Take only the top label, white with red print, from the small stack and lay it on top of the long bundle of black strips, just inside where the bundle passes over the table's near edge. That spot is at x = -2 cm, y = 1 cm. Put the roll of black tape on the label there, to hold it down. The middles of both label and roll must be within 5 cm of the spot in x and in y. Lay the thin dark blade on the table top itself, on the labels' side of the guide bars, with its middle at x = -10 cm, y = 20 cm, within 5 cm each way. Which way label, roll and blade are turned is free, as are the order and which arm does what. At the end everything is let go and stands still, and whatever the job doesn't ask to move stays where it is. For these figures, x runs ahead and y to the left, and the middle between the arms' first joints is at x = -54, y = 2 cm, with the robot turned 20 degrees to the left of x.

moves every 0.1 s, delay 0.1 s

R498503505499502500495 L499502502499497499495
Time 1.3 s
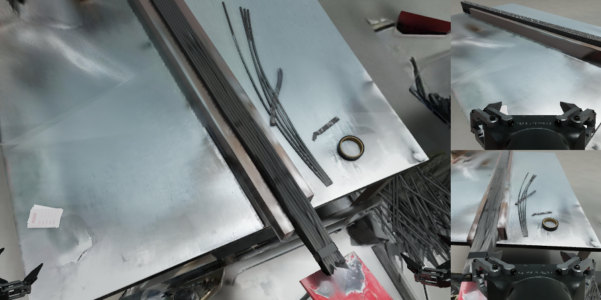C565 R610739300466560573590498544102e615703160 L382742293528559576594499466102e392707152

R496505510498504500495 L498505504498494499495
R491505512498503501491e509484506 L500506504499494499491e499485497
R491506512498503501491e510477506 L501506504499495498493e498478496
R493509510497504500491 L500509502497494499500
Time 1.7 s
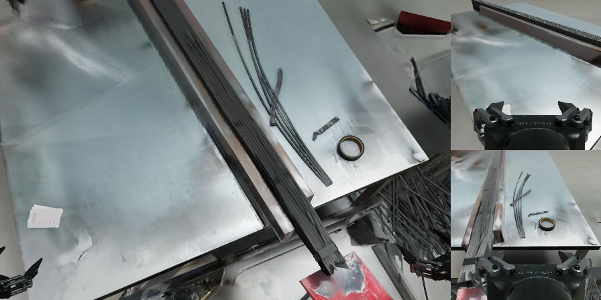C565 R609741304470561573592500538094e617701162 L381743295523560577596497474094e392705151

R492506509498503500491 L501506503498495499500
R491505510499502500491e509483508 L502504504499496499500e496483499
R492506511498503501491e511477510 L499506504498494499500e495476499
R492509510497503500491 L500508503497494499500
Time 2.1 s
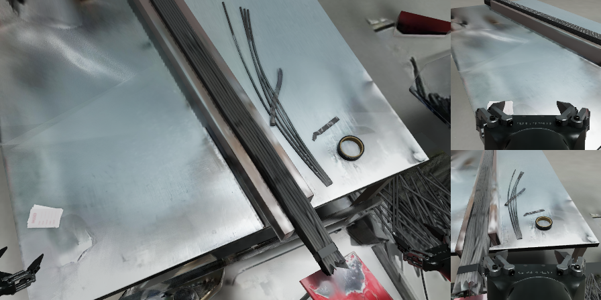C565 R607743309474562574595501533082e621696165 L380746296517561577598495483091e391700151

R492508511497504500491 L501506504498495498500
R491507511498504501491e511488513 L501506505498495498500e494484502
R492504509499502500491e509484512 L500505504499495499500e494475502
R493507508497502500491 L500506502498495500500
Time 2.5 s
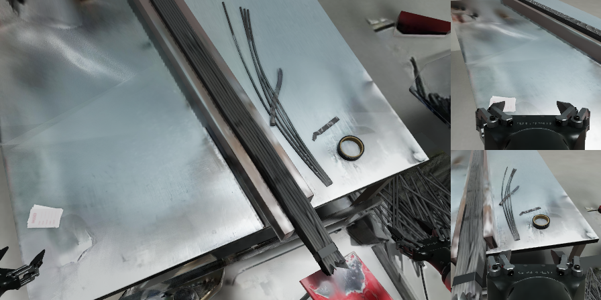C565 R605746313478564574596503526070e625692170 L380748298511563577599492492091e390695152

R492506511498503501491 L500506503498495499500
R491507512498503500491 L502506505498495498500e493486505
R491507511498504500491e511494517 L500506505498494498500e492482506
R491506512498504501491e511493518 L500507503498494499500
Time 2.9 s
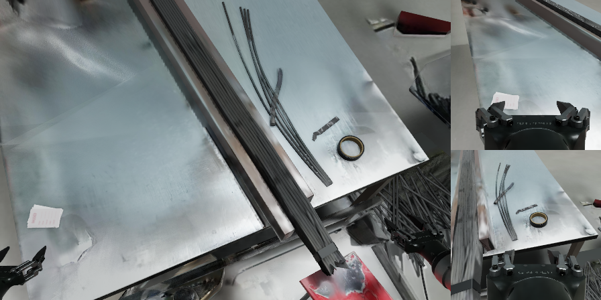C565 R604748318482566573598504520059e629691175 L379751299506565576600490501091e387691153

R492506509498502500491 L500505503499495499500
R493506509498502500491 L502505504498496499500e493493506
R493507510498504501491 L501506505498495499500e491491508
R491506511498504501491 L500506504498494499500
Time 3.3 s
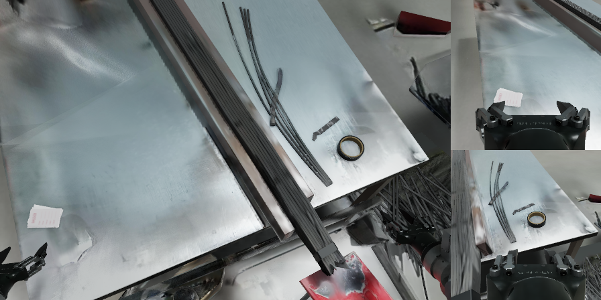C565 R602751322486568572599505514047e632689182 L378753301500567574599489510091e385689155

R490506512498503501491 L500507504498494499500
R491506512498503500494 L501506505498495499500
R494505510498503500500 L502505504499496498500
R494505510498503500500 L501505503499495498500
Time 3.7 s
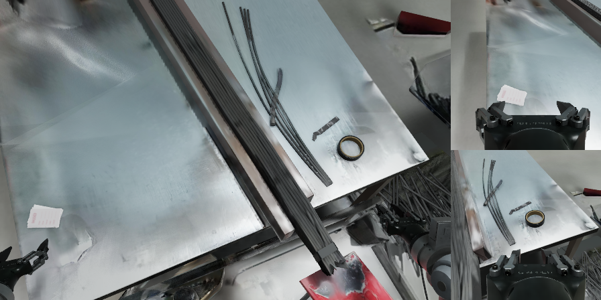C565 R599753327490570571600506508037e636690190 L377755303494569572598488519091e382689159

R494506512499504501500 L499506504498494499500e492497509
R493506513499504501500 L501505505498495499500e490497511
R494507512498504500500 L500506505498494499500
R494506513498504500500 L499506505499494499500
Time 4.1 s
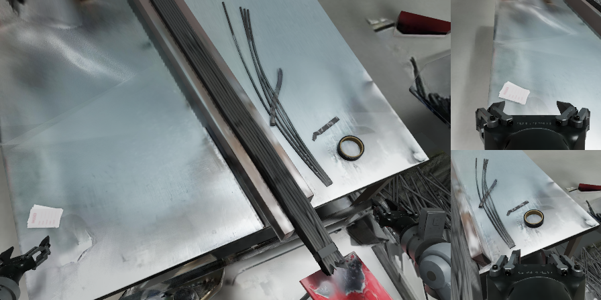C565 R597755331494572570600507501037e639690198 L377757304489571569595487528091e379688162

R495505511498503500500 L502505504499496499500
R495505511498503500500 L501505503499495498500
R495506512498504501500 L500505505499494498500
R494506513498504501500 L499506505498494499500
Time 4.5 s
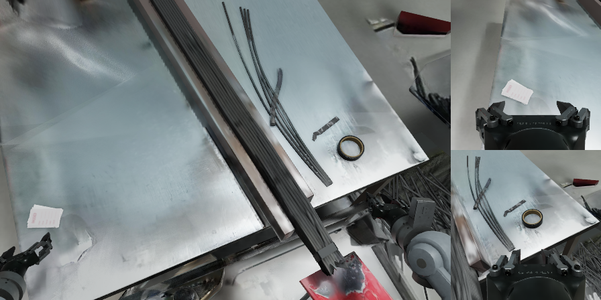C565 R595758336498574568600507495037e641689208 L376760306485573567592486536091e375689166

R495506513498504500500 L500506505498494499500
R494506513498504500500 L500506505498494498500e492509512
R495505510499503500500 L500505504499496499500e494510509
R495506510499503500500 L499504504499495499500
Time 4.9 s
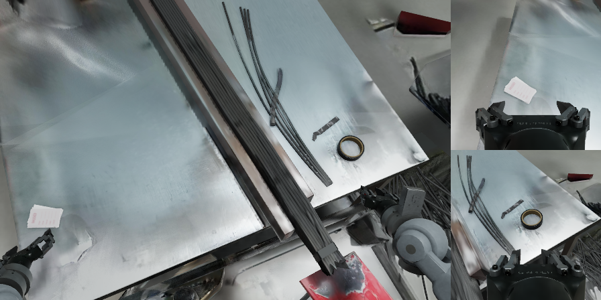C565 R593760341501575566599508489037e642689218 L376762308480575563588485545091e371691172

R495508510498504501500 L498506504498494499500
R494508512497504501500 L499506505498494499500
R495507512497505500500 L498506504498494498500
R495507513498505500500 L498506505499494498500
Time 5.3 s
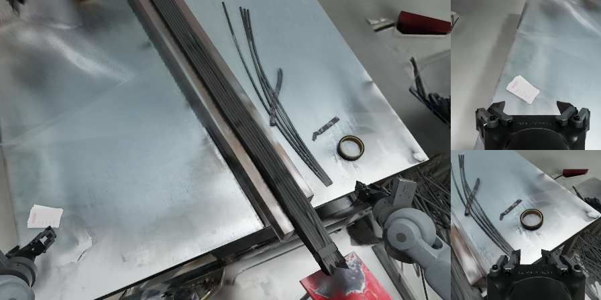C565 R592762345505577563598508482037e642689227 L375764309476577560584485553091e368692178

R495506510499503500500 L497505504499495499500
R496507510498503500500 L498506503498495499500e494507513
R496507511498504501500 L497506504498494499500e493507516
R495507513498504500500e495492526 L499506506499493499500
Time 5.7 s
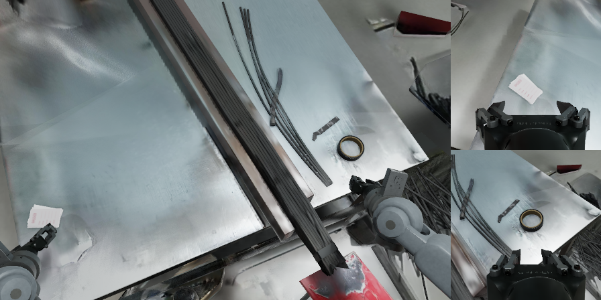C565 R590764350508579561597509477037e641688236 L374766311473578556579485560091e365693183

R495508512498505500500e494491526 L498506505499493499500
R495505514498504500500 L498506504498494498500
R497505510498503500500 L497505503498495499500
R497504511499504500500 L497505504499495499500
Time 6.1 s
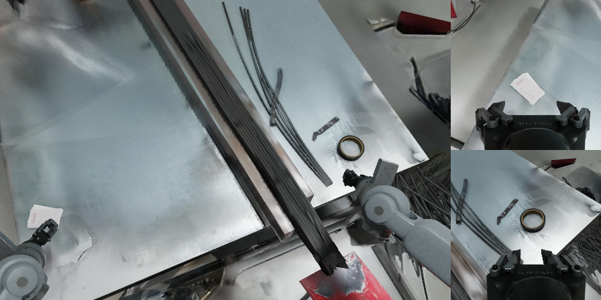C565 R588767355511581558595509470037e639686246 L373769313469580551572485567091e363693191

R495506512498505500500 L498506504498494498500
R494507513498504500500 L497506504498493499500
R495506513498504500500 L497506505498494499500
R496507512498505500500 L498507504498494499500
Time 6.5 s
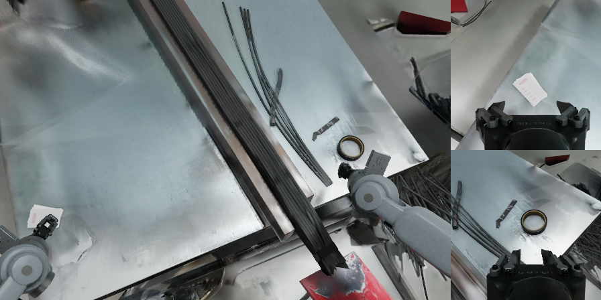C565 R586769359514582555593508464037e636685254 L373771314466582546566485574091e360692198

R496505511499504501500 L497505504499494499500
R496505510498503501500 L498506503498495499500
R496506512498504500500 L497506504498494499500
R495506514498505500500e487494523 L497506505498493499500
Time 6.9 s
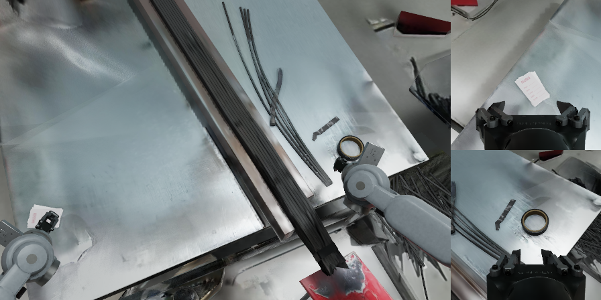C565 R584771364517584552591508458037e633685261 L372773316464584541559486579091e359691205

R494507513498505500500e487494522 L497506504498493499500
R496505514499504500500 L497506504499494499500
R497505510499503500500 L497505503499495499500
R497506510498504500500 L497505503498494499500
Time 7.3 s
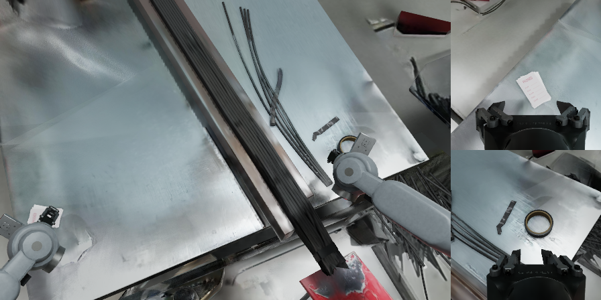C565 R582774369519585549588507453037e628684270 L372775318462585536551487585091e358690212

R495506512498505500500 L497506504498494499500
R494506514498505500500 L497506505498494499500
R495507513498505501500 L496507504498493499500
R496506513498505501500 L496506504498493499500
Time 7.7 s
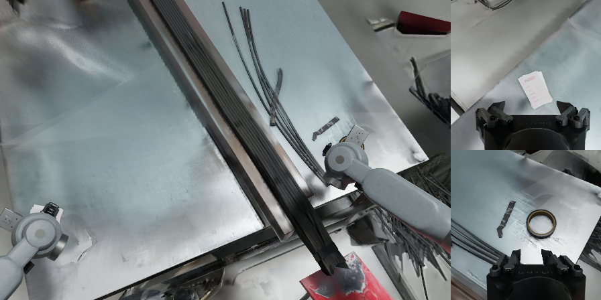C565 R580776373522587545584506447037e624685276 L371777319460587530543488589091e358689219

R497505510499504500500 L497506502498494499500
R496505511499504500500 L497506503498495499500
R495507511498504500500 L497507502498494499500
R495506513498504500500 L496507503498493499500
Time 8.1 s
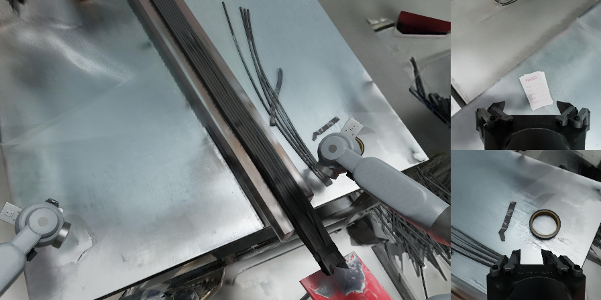C565 R578778378524588542581506442037e619686282 L370780321460588525535490593091e358688225

R495506513498505500500 L496507503498493499500
R495506513498505501500 L496507504498493499500
R495505511498504501500 L497506503498495499500
R497505510498504500500 L496505503498495499500
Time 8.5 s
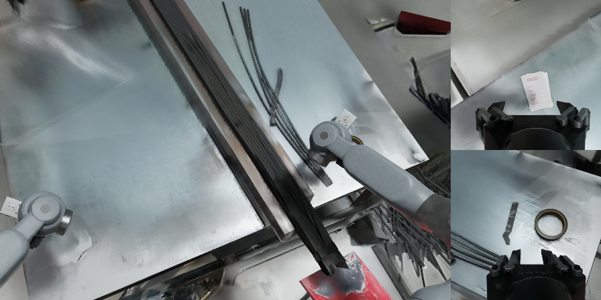C565 R576781383526589538577505436037e613687288 L370782323459589519526492596091e359686232

R495506511498504500500 L496506502498493499500
R494507512498504500500 L496506504498493499500
R495506511498504500500 L497506504498494499500
R496506510499504500500 L497505503499495500500
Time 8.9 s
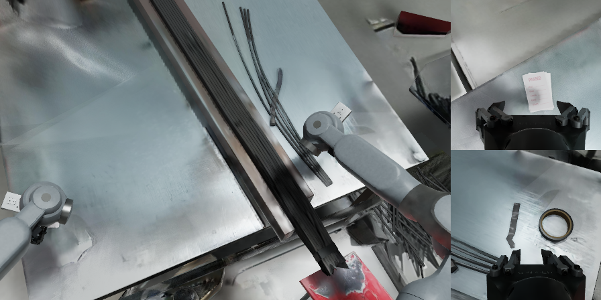C565 R575783387528590534573503432037e607689292 L369784324460591513518494598091e360686237

R497505509499504501500e489511507 L497504503499495500500
R497505507499503501500e491511506 L498504502499496499500
R497504507499502500500 L498503503499496499500
R497504506499502500500 L498503502499496499500
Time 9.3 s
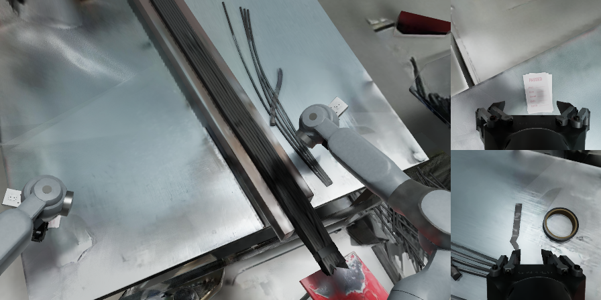C565 R573785391529591531570502428037e603692295 L368786325460591509511496599091e361686241

R496503506499502500500 L498502503499497500500
R498503505498502500500 L498503502499497500500
R497503505499502500500 L499503502499497499500
R498503505499502500500 L498502501
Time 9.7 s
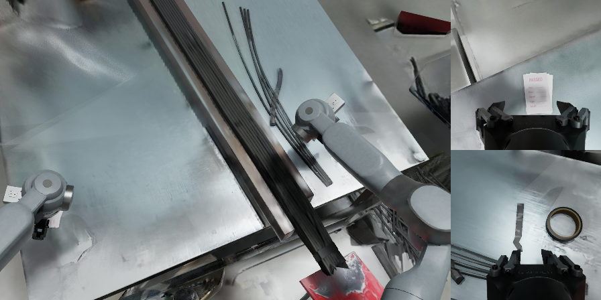C565 R572786393529591529568501426037e599693298 L368787326460592506507497600091e361685244

R497503503e494509503 L498501502500498500500
R497503503499502501500e495509502 L500502502500497500500
R497504503 L500502502
R498503504 L499502501499498500500
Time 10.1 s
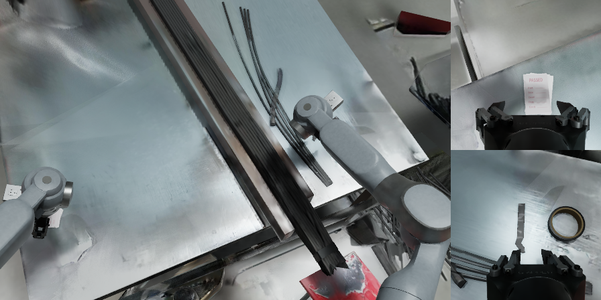C565 R572787395530592527566501425037e596696299 L367788327461592504504497600091e362685245

R497502504499501500500 L499502501499497499500
R496503504499502500500 L499502502
R497503504 L498502502499498500500
R498503503499502500500 L499502502499498500500
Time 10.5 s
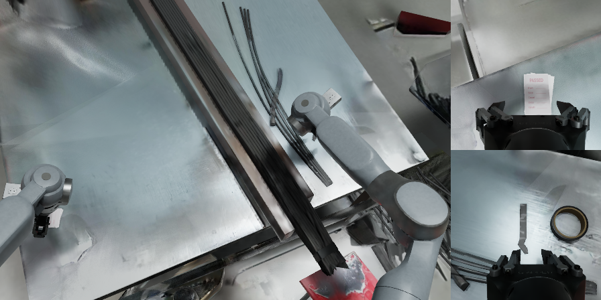C565 R571787397530592526564500423037e593696300 L367789327461592502501498600091e362686247

R498503503 L499502502500497500500
R497502503 L499502501
R498502501
Re500506499
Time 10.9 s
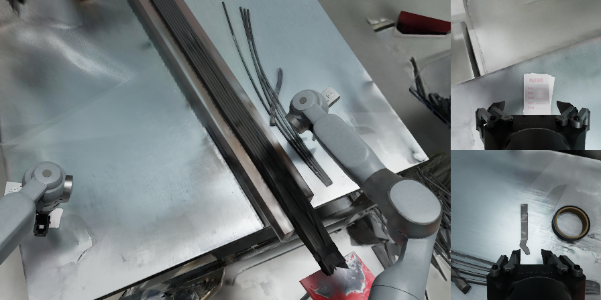C565 R571788398531592525563500422037e591697301 L367789327461592500498499600091e363686249

R498501500e500506499
R499501499
hold
hold
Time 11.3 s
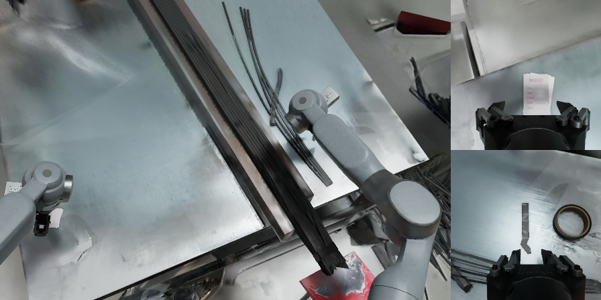C565 R570788398530592525563500422037e590698301 L367789328461592500498499600091e363686249

R505502504 L495502501
R508504508 L489504503
R509505511 L486505503
R508505511 L486505503
R505503507 L492503501
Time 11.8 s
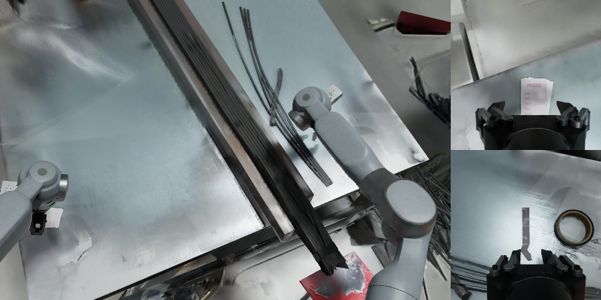C565 R573789401530592525563500423037e589699302 L363791329461592501498498600091e363686249

R506504506 L492504501
R506506509 L490506503
R508508510 L487507503
R508507510 L488507502499499500500
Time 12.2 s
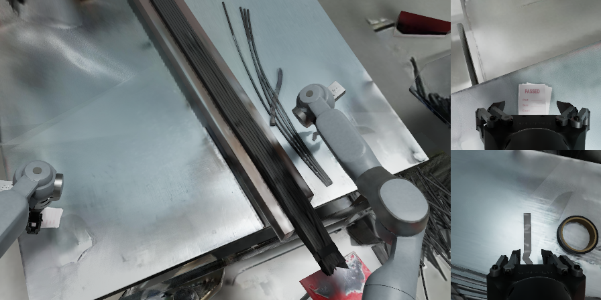C565 R576791404530592525563500423037e586701303 L359793330461592501498498600091e363687249

R506505506e494509501 L492505501
R505505505e495510500 L494505502
R502508504 L494506502
R502508506 L493508501
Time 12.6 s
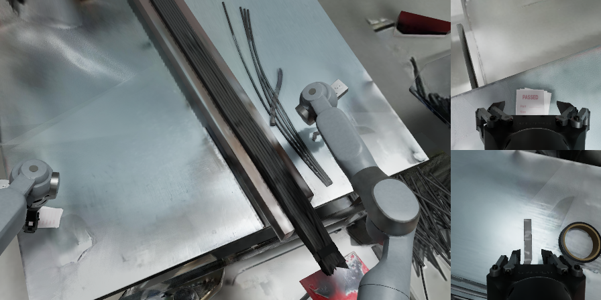C565 R579793407531592525563499423037e582703304 L356795331461592500497499600091e364688250

R504507506 L494507501
R504507505 L495506501
R504506504 L495505501
R502505503 L496504501
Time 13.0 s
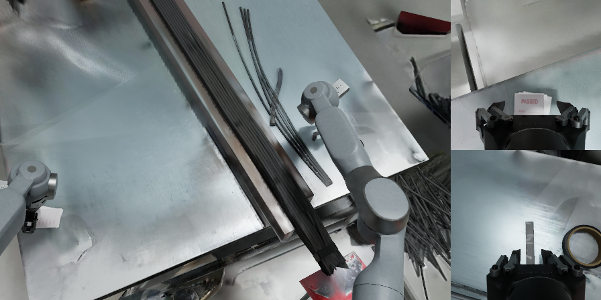C565 R580796409530592525563500422037e578705305 L354798331461592500497499600091e364689251

R501505502 L498504501
R501506501 L499505501
R500506501 L499505500
R500506501 L499505499
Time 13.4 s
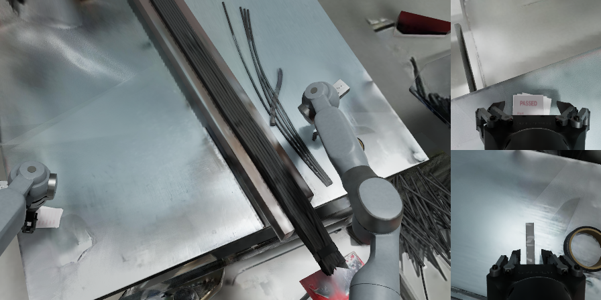C565 R581797410530592525563500422037e576706305 L353800332461592500497499600091e364690251

R500506501 L499505500
R500506500 L499504500
R500505501 L499504500
R499505501 L499504501
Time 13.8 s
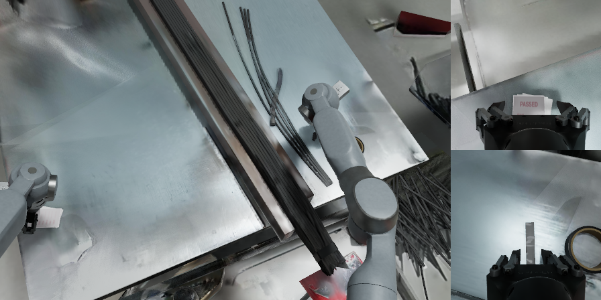C565 R582799410530592524563500422037e574707305 L352802332461592500497499600091e364691252

R500505501 L499505500
R500506501 L499504500
R500506501 L499505500
R500505500e497506499 L500504501
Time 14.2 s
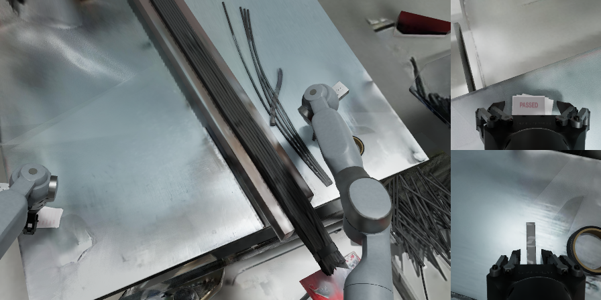C565 R582801411531592525563500422037e572708306 L352804332461592500497499600091e364692252

R500505499 L500503500
R497506498
R497505498
R497505498
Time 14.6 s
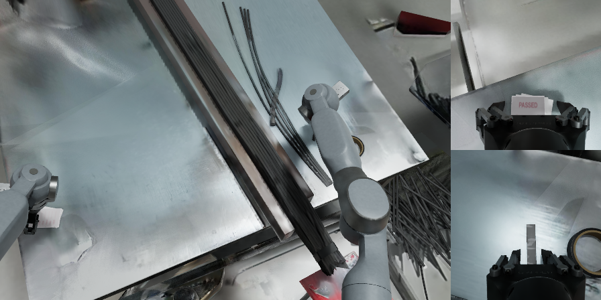C565 R583801412531592525563500422037e571709306 L352805332461592500497499600091e365692253

R497505498
R497505498
R497505498
R498505498
R497505498
R497505498
R497505498
R498505498
R498505498
R497505498
R497503498499499501495 L500501500
R497501498499499501495 L500502500
R498500498500499501491 L500503500
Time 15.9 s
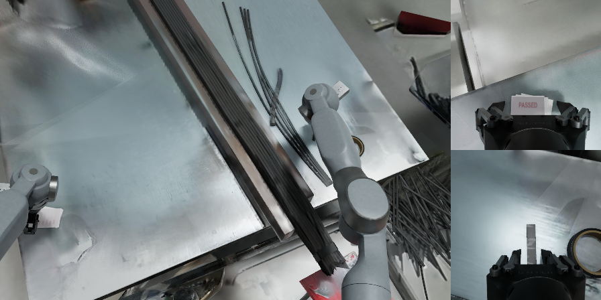C565 R582801412531592525563500423034e571709306 L352805332461592500497499600092e365693253

R498500498500499500491 L500502499
R499501499500500500491 L500502499
R498500500500500500491 L500502499
R498500500500500500491 L500502499
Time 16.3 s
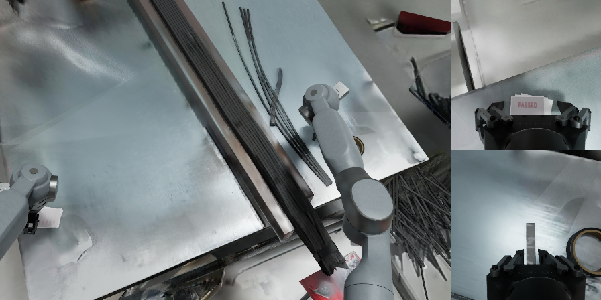C565 R582801411530592525564500423023e572709305 L352805332461592500497499600093e365693253

R499500500500500500491 L500502499
R499500500500500500491 L500502499
R499500500500500500492 L500502499
R499500500500500500495 L500502499
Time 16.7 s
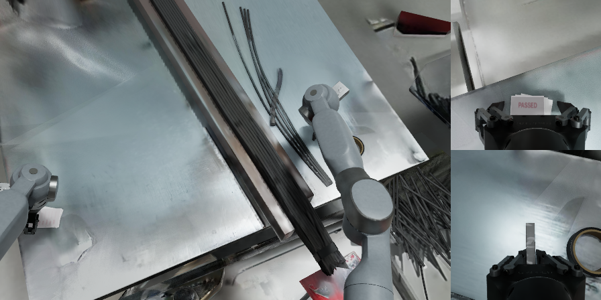C565 R582801411530592525564500423017e572709305 L352805332461592500497499600093e365693253

R499500500500500500495 L500502499
R499500500500500500506 L500502499
L500502499
L500502499
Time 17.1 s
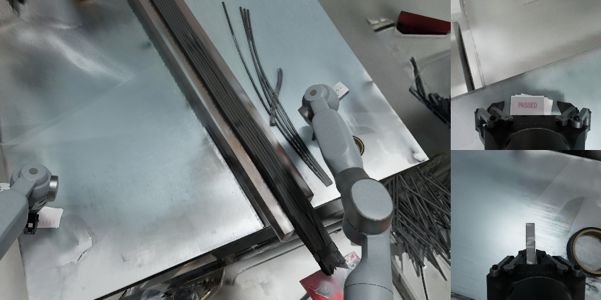C565 R582801411531592525564500423017e572709305 L352805332461592500497499600093e365693252

L500502499
L500502499
L500502499
L500496497500500500495
L500491495500500500495
L500489495500500500495
L500493499501500500491
